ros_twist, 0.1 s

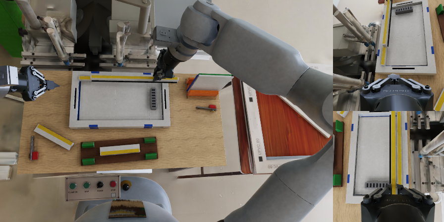R 474 -74 299, -5 26 -96, 100 4 -4, 12. L 423 220 311, 29 -47 -84, -96 -12 -27, 0. Camera 142 9 1068, 27 -15 -95, 0 -99 16

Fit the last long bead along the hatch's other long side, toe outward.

right_twist: {linear: {x: -0.171, y: 0.062, z: 0.000}, angular: {x: 0.06, y: 0.00, z: 0.00}}
right_gripper: {position: 0.000}
left_twist: {linear: {x: 0.000, y: 0.000, z: 0.000}, angular: {x: 0.00, y: 0.00, z: 0.00}}
left_gripper: {position: 0.000}
